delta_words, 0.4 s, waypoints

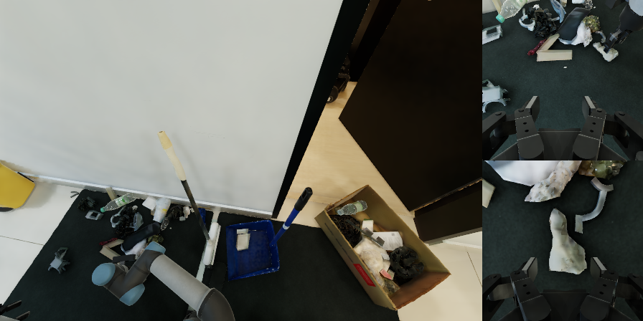R -578 1128 48, -7 100 2, 99 7 14, 66. L -875 902 -77, 28 83 47, 86 0 -51, 55. Camera 1198, -3 83 55, 100 3 0

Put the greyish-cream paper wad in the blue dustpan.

R left 3 down 44 away 5 cw 1 L right 0
